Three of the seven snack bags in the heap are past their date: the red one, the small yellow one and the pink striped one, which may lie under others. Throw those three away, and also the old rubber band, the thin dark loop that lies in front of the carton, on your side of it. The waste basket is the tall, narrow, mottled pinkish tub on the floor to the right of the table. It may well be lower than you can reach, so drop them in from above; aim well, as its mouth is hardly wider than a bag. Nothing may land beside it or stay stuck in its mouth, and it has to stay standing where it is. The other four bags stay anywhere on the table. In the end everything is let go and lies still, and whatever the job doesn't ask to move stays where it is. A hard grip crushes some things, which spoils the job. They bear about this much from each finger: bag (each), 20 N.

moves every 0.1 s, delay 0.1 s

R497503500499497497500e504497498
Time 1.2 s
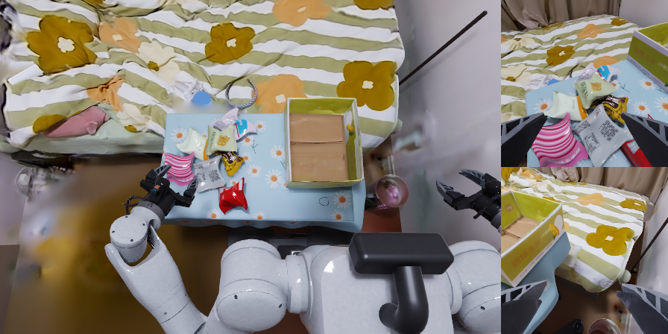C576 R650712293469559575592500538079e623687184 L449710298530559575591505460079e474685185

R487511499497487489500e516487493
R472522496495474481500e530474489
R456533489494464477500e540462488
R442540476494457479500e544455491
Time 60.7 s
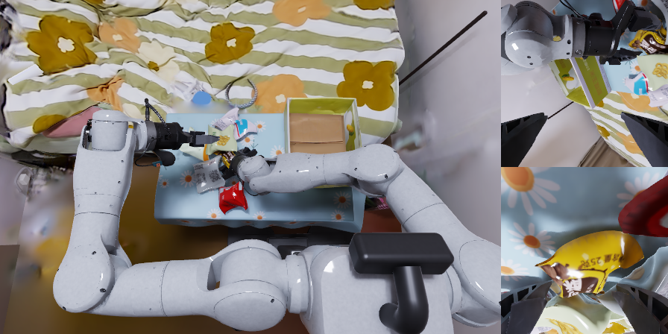C576 R480757321461582541424496435069e576668287 L472693320579558519439570538078e428641230

R501503503
R499503503
R498503502
R499503501
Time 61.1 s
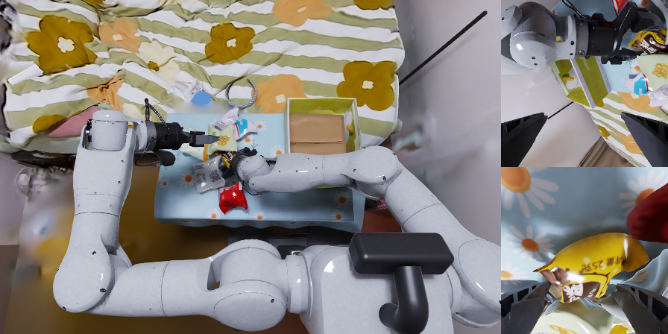C576 R480758322461582541423496436069e576669286 L472693320579558519439570538078e428641230

R499503501e501508496
R499504502e501509495
R500505502
R501504503
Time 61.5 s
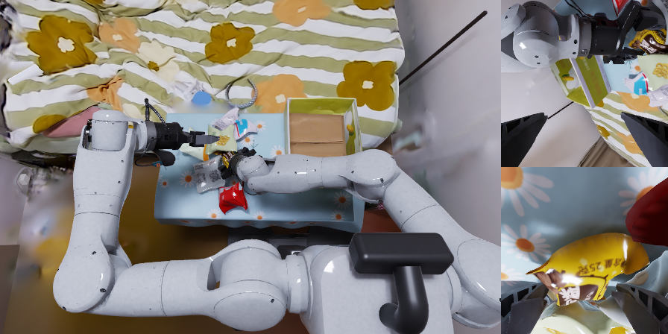C576 R479760322461582541424496436069e575671285 L472693320579558519439570538078e428641230

R499502501
hold
hold
hold
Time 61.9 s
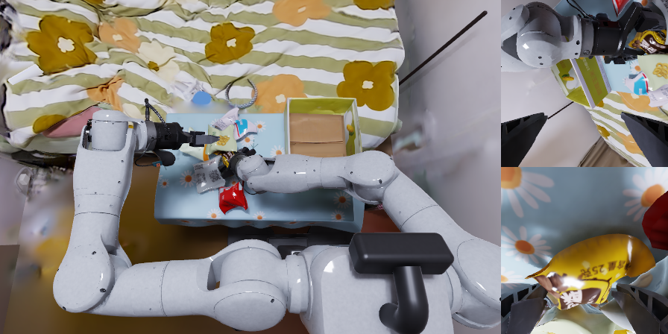C576 R479760322461582541423496436069e575672284 L472693320579558519439570538078e428641230

hold
R500500501500499500495
R500500500500500500495
R501500502501500500491
R500500501500500500491
R500500500500500500491
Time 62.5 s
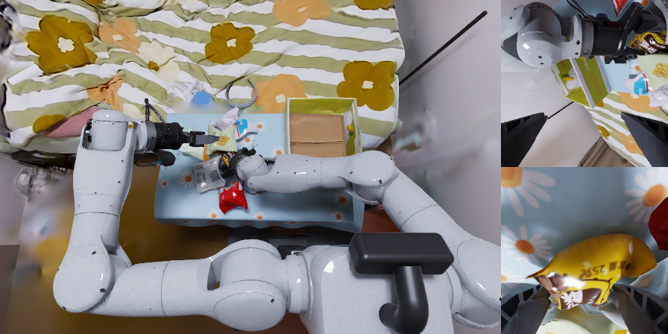C576 R479761323461582541424496436060e575672284 L472693320579558519439570538078e428641230

R500500500500500500491
R500500500500500500491
R500500500500500500491
R500500500500500500491
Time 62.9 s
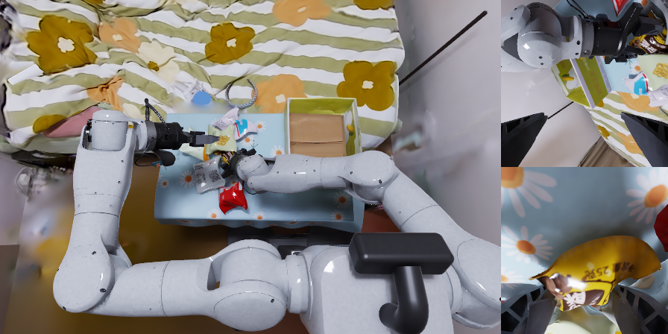C576 R479761323461582541424496436049e575672284 L472693320579558519439570538078e428641230

R500500500500500500491
R500500500500500500495
R500500500500500500495
R500500500500500500495
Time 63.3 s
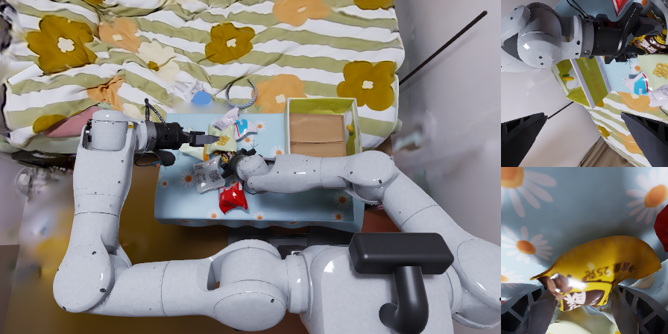C576 R479761323461582541424496436048e575672284 L472693320579558519439570538078e428641230

R500500500500500500506
hold
hold
R505498497
R510496494
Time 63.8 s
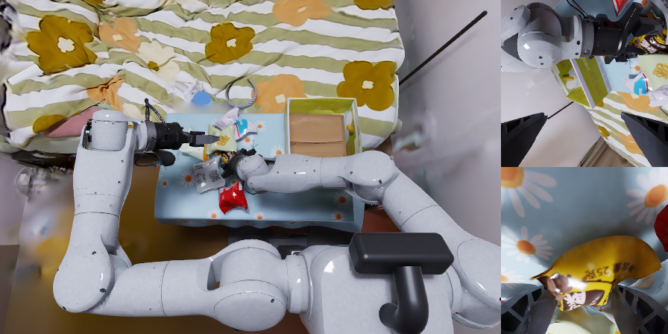C576 R480760322461582541424496436048e575672284 L472693320579558519439570538078e428641230

R513495494
R512494495
R512494495
R513495495
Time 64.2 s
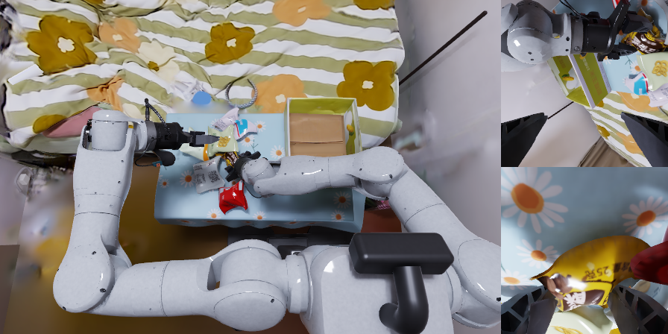C576 R484759319461582541424496435048e581671287 L472693320579558519439570538078e428641230

R513495495
R512495494e517503502
R512495495e516503502
R512487493500499500500
